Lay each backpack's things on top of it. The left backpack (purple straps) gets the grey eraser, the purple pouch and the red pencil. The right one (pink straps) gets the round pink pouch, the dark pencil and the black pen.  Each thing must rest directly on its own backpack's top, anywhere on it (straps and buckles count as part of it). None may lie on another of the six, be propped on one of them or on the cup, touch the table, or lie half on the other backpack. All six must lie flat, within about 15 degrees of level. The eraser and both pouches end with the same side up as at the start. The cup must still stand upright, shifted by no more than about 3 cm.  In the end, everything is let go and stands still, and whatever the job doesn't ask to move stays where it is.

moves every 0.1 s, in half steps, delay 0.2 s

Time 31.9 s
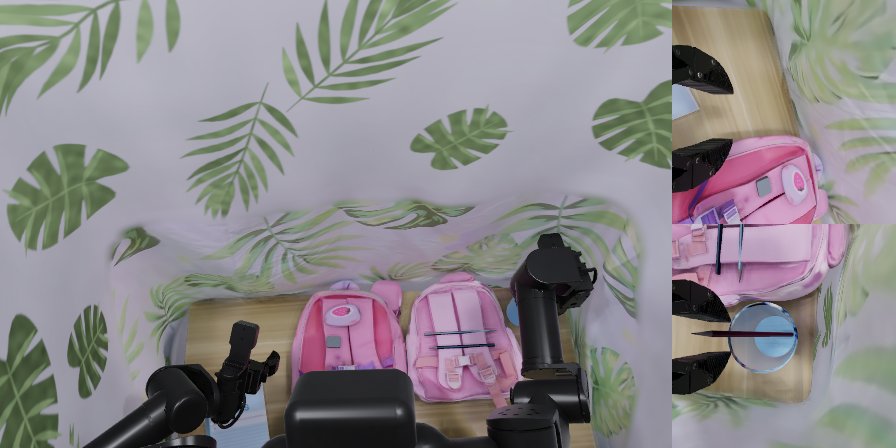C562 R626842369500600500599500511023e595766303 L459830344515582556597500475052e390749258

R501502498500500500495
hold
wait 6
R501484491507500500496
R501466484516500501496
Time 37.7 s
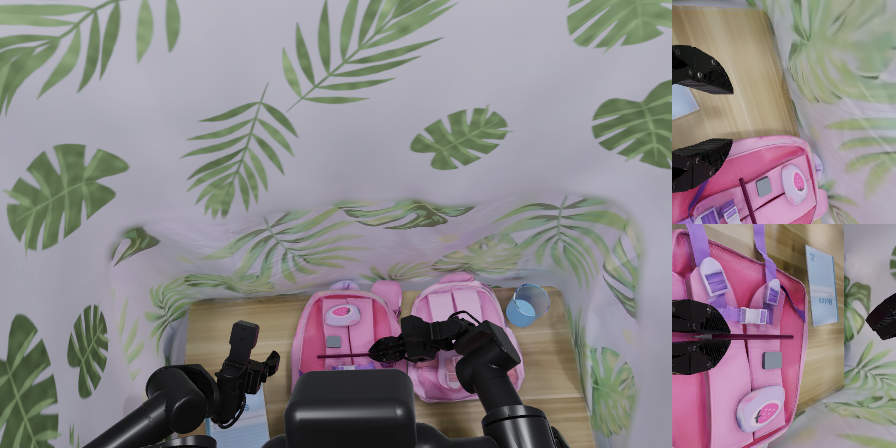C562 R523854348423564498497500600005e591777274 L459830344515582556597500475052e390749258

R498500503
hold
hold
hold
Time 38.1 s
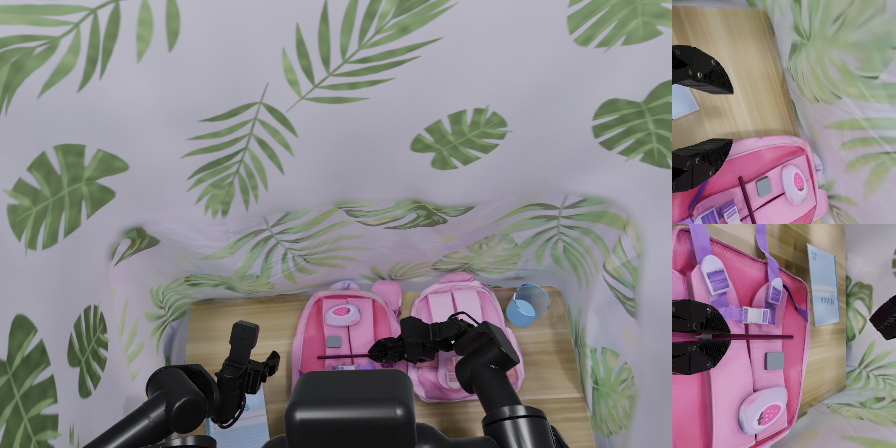C562 R523854349423564497496500600005e590777275 L459830344515582556597500475052e390749258

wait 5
R500500500500500500515
R500500500500500500515
R500500500500500500512
R500500500500500500505
hold
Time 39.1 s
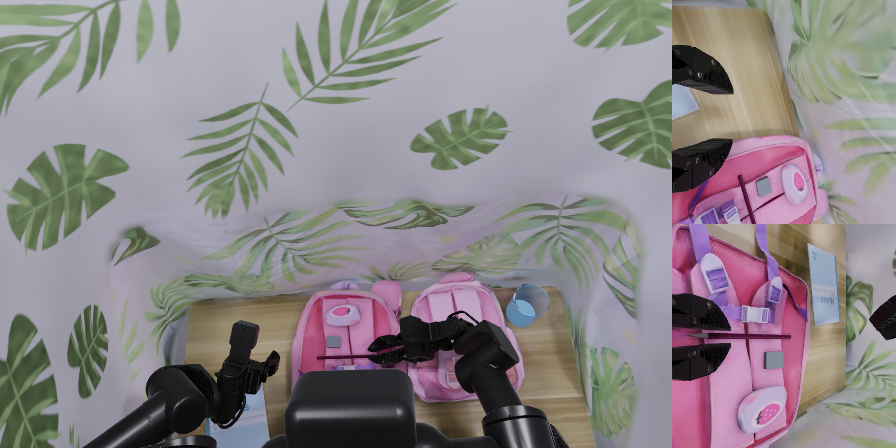C562 R523854349423564497496499600017e590777275 L459830344515582556597500475052e390749258

hold
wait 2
R507480500
R514458500
R525446513506492494507
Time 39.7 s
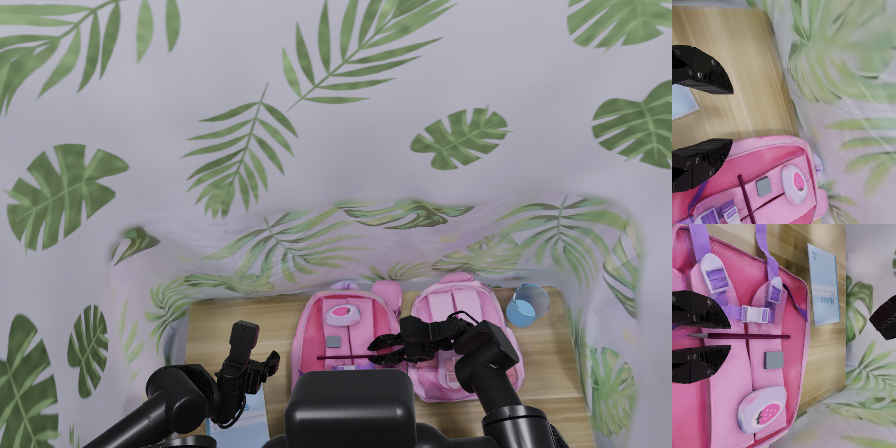C562 R522853349423564497496500600018e591777275 L459830344515582556597500475052e390749258

R530446524511482486507
R524462537516476482512
R513482539519474481509
R510496537519472481511
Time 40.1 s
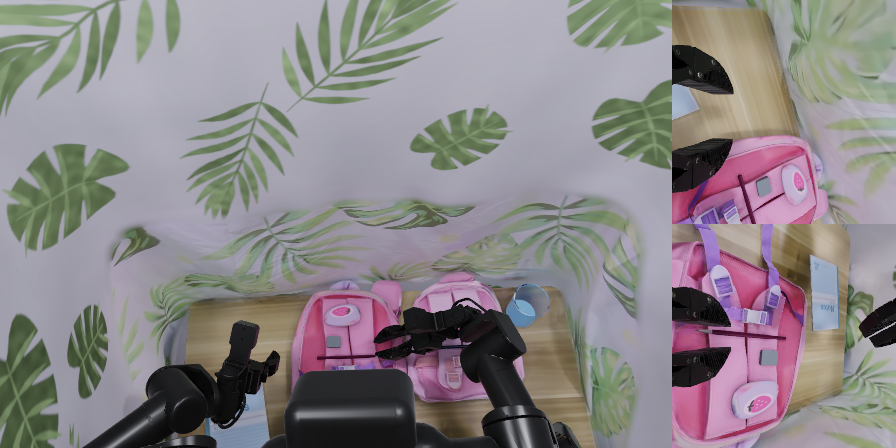C562 R527844352429570493485494599026e595775277 L459830344515582556597500475052e390749258

R511502535517472480508
R510506537518472479512
R508506536517472480509
R510504537517472480512
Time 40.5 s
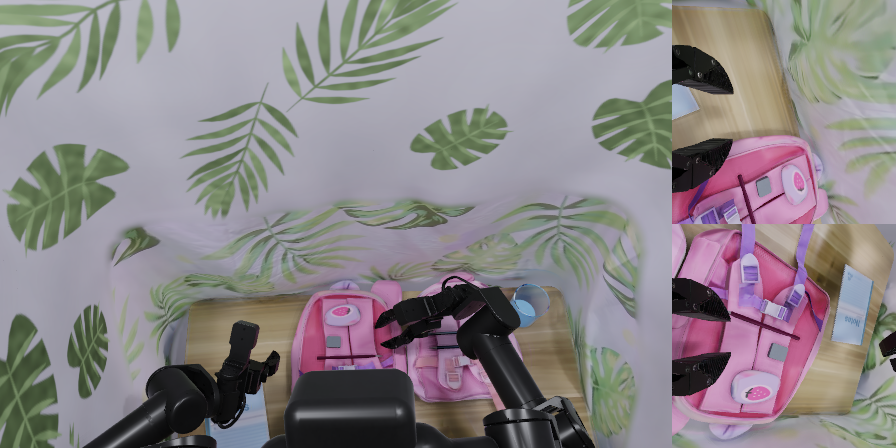C562 R529844359442581491464485592039e596773288 L459830344515582556597500475052e390749258

R511506538518474479509
R510506537517472480512
R508506536517472480509
R509504539517474480513
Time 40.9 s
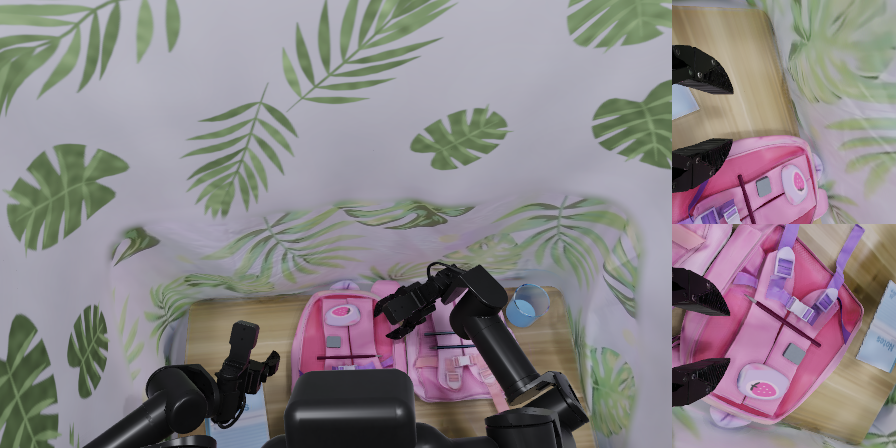C562 R531846367459591492441480578053e594770298 L459830344515582556597500475052e390749258

R505502537517472480509
R505504537517472480513
R504504538519472481509
R505504537519472481513
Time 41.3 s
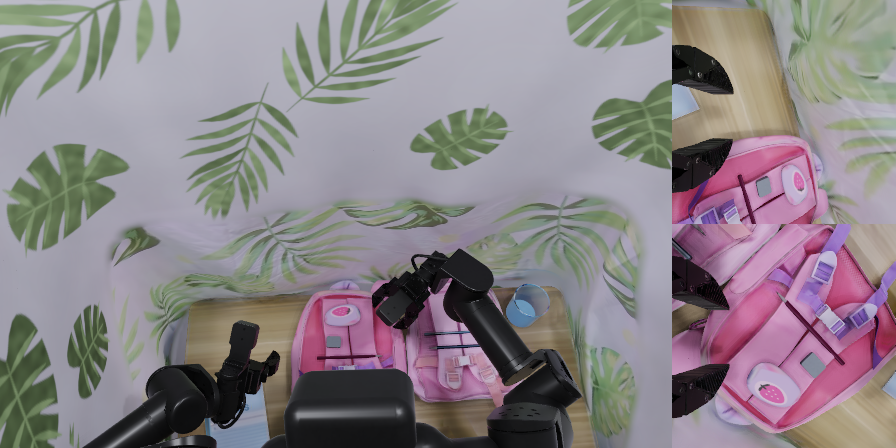C562 R533847374472596496426481564065e592767306 L459830344515582556597500475052e390749258

R505504537517472480509
R505504537517472480512
R505504537516474482509
R505506534516474482513
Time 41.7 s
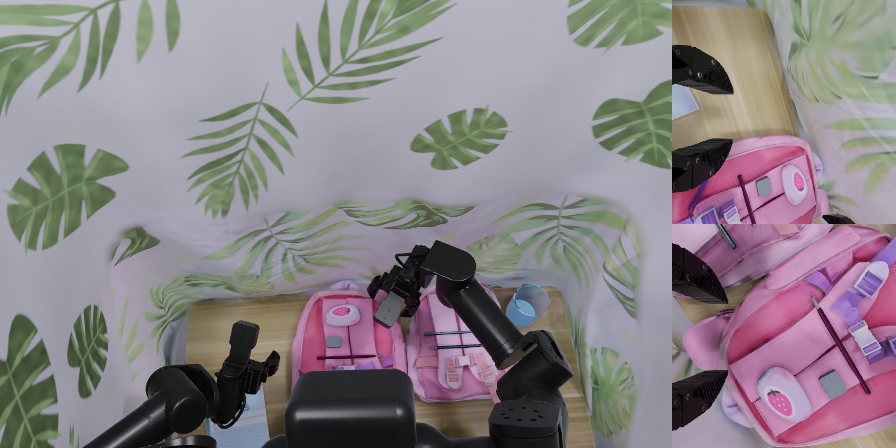C562 R534849382488599507411486543080e588763313 L459830344515582556597500475052e390749258

R505504529513476482509
R502502520510484488506
R503502518508488491508
R502502515507488493506
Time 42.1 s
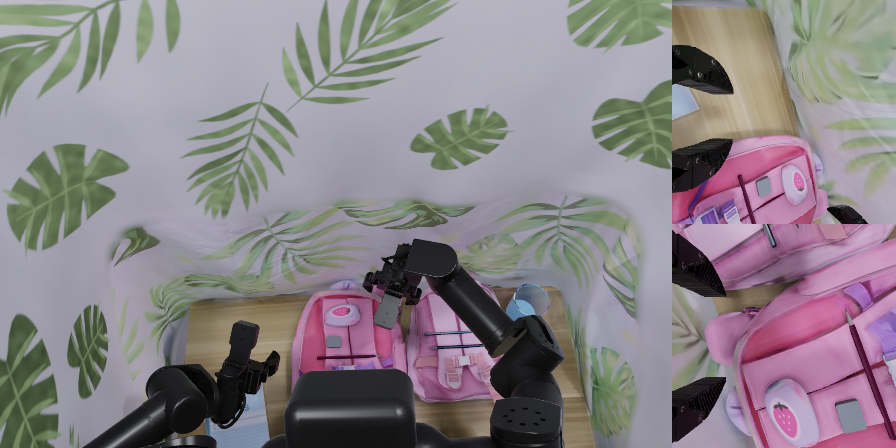C562 R536850388498599515404493528091e586760317 L459830344515582556597500475052e390749258

R502500515507488493505
R503502514505488492500
R501504513505488492500
R502502515507490493500
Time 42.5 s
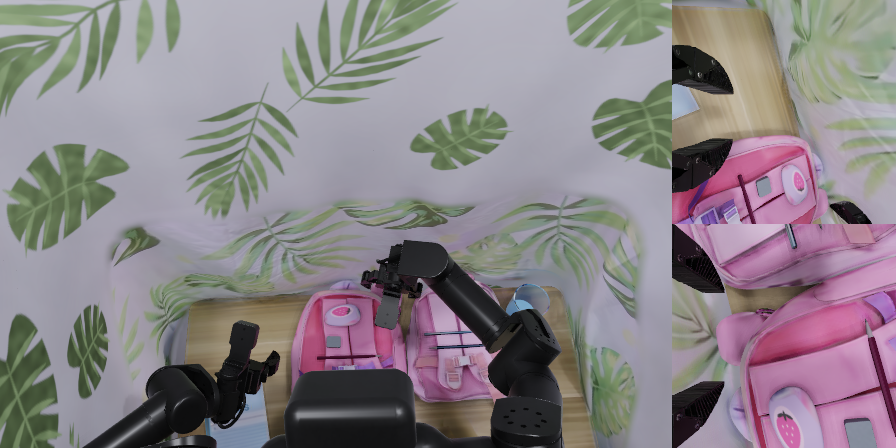C562 R536850390501598519402497520097e584759319 L459830344515582556597500475052e390749258

R503500507505494496500
hold
hold
R503502499
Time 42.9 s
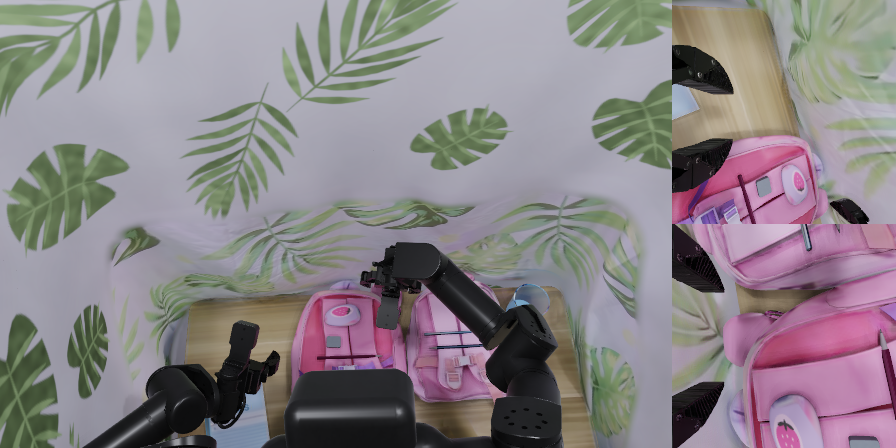C562 R536850392503597523401500516097e583758320 L459830344515582556597500475052e390749258

R503502499
hold
R502514515
R503526533
R499530535
R496534528
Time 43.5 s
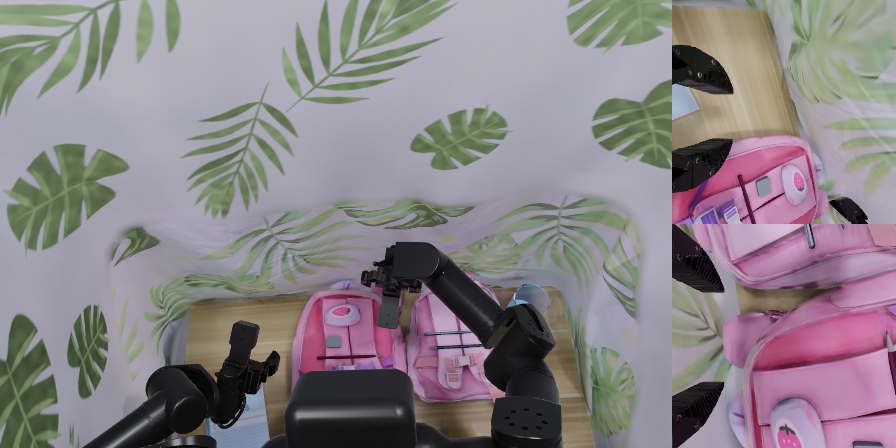C562 R537853395503597523401500515097e580758322 L459830344515582556597500475052e390749258

R499540513
R500540504
R502524501
R500520500
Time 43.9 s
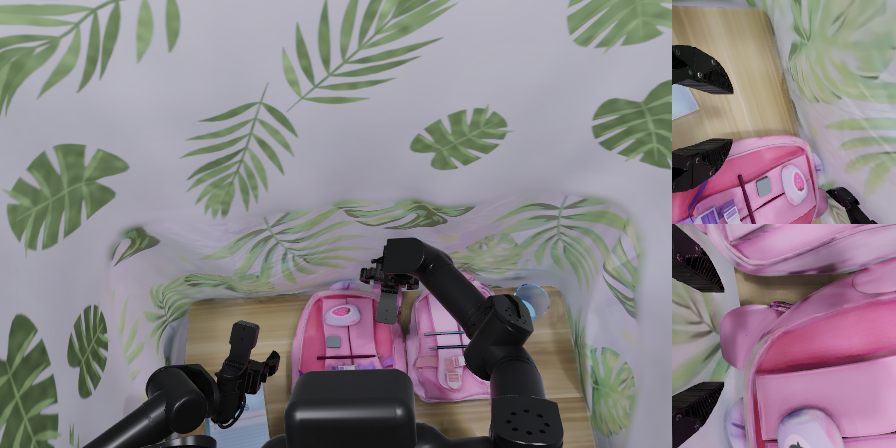C562 R536861399503597523401500515097e572756326 L459830344515582556597500475052e390749258

R498520503
R497522501
R498516503
R499512502
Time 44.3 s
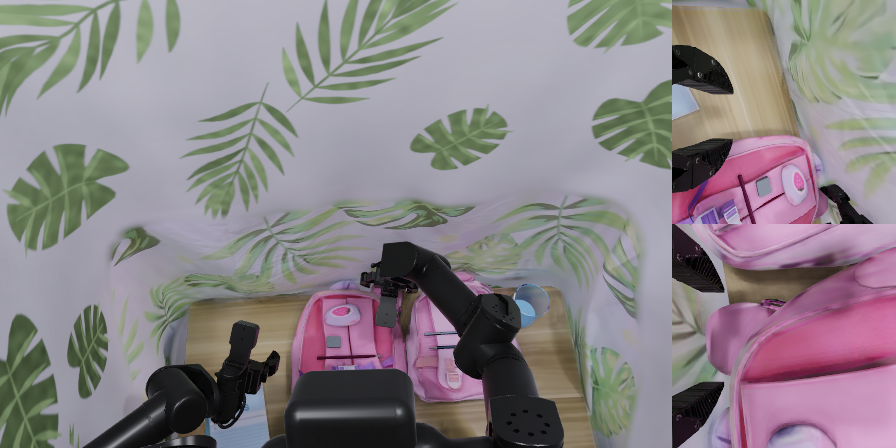C562 R536866398503597522401500516097e567755326 L459830344515582556597500475052e390749258

R497510501
R498512499
R496512500
R497508501
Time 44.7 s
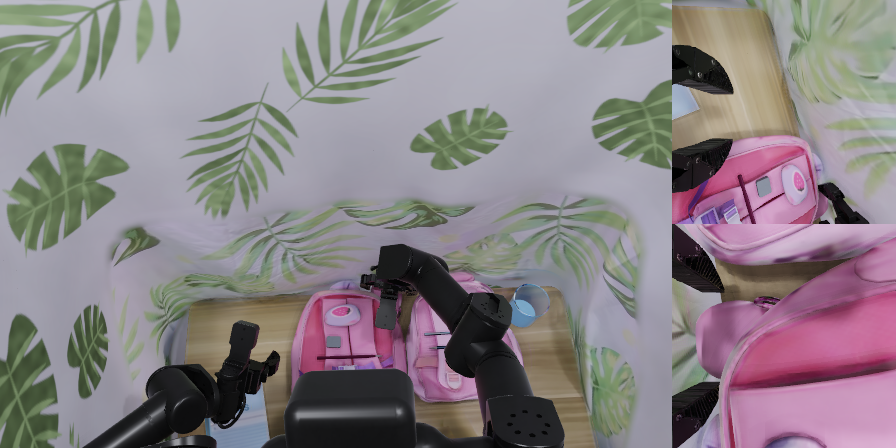C562 R536870398503597522401500516097e563754327 L459830344515582556597500475052e390749258

R496502502500500500470
R498498503500500500470
R498496503500500500475
R496494500500500500488
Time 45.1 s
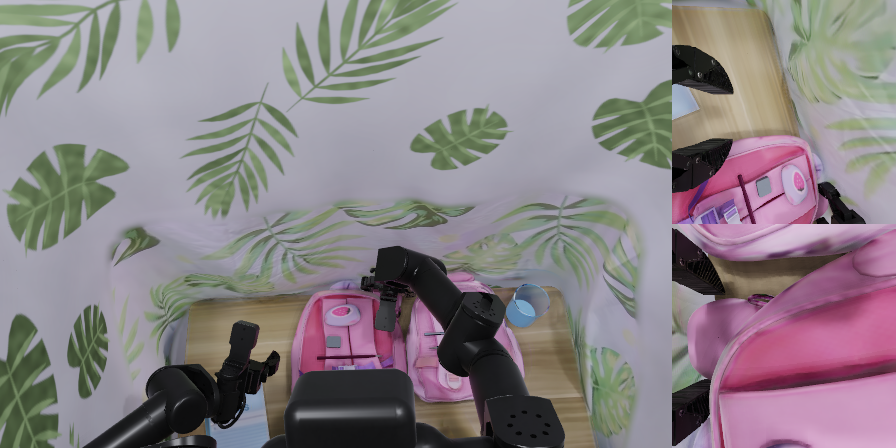C562 R537870398504597522401500516079e561754327 L459830344515582556597500475052e390749258

R498494496500500500489
R497498498500500500489e494496501
Re483492504
R498498503e482492505
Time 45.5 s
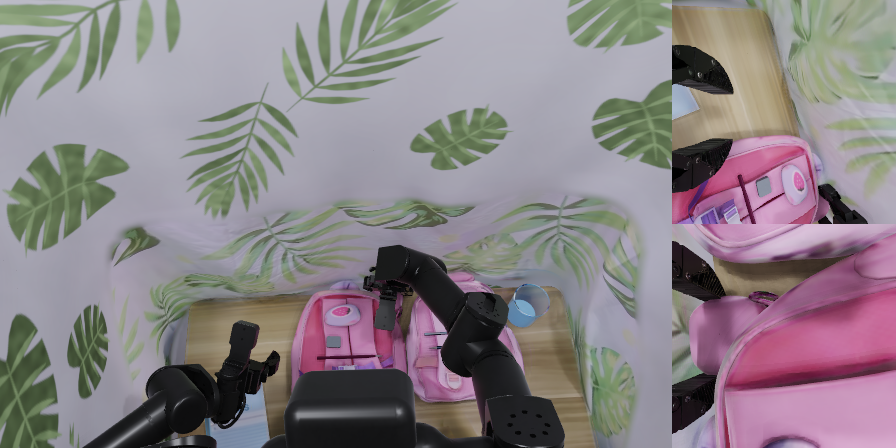C562 R537870397504597522401501516078e562754327 L459830344515582556597500475052e390749258

R497496505e485492505
R496496502e486494503
R496498502e486494503
Re485494505
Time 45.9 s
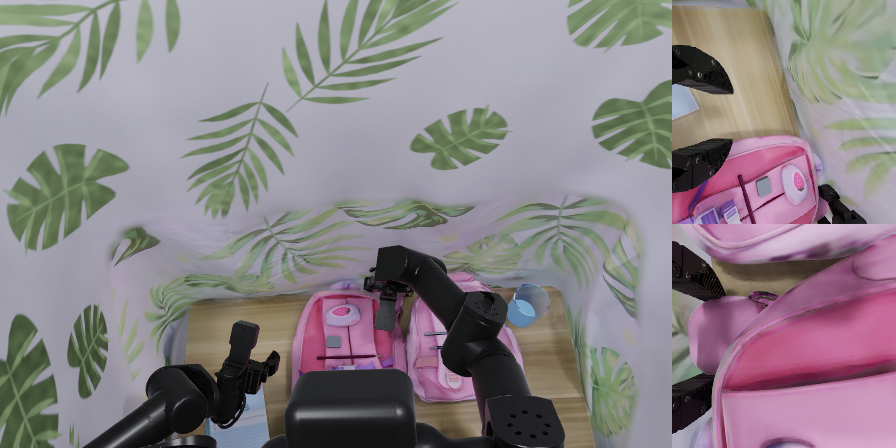C562 R536869398504597522401501515078e562754327 L459830344515582556597500475052e390749258

Re486494503
Re489496502
hold
hold
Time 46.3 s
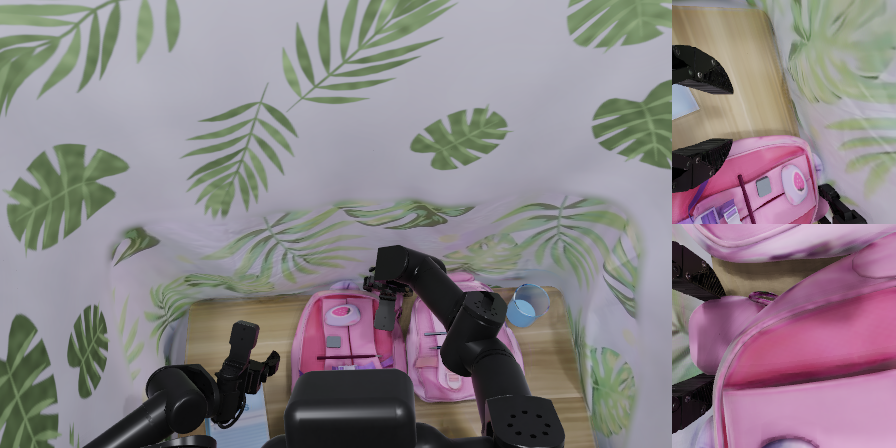C562 R536869398504597523401501516078e562754327 L459830344515582556597500475052e390749258

hold
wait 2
R516496501
R532492501
R536484504
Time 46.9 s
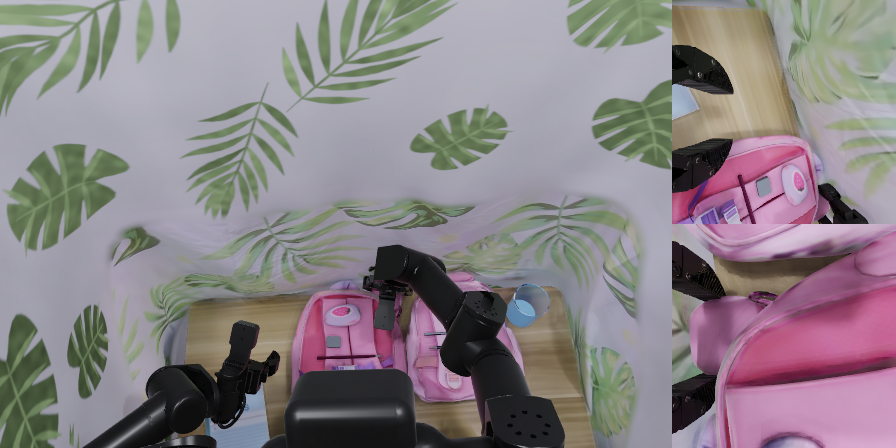C562 R538869398504597522401501515078e565754327 L459830344515582556597500475052e390749258

R523476501
R508468503
R503466502
R499458502
